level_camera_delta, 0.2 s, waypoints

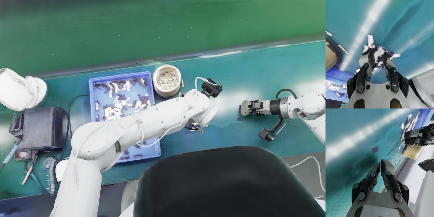R 316 957 208, -76 64 8, -64 -77 7, 1. L 134 959 191, 12 98 13, 76 0 -65, 19. Camera 978, 0 98 21, 100 0 0

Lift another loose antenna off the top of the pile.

R500504500500500500499 L501505499500500501501
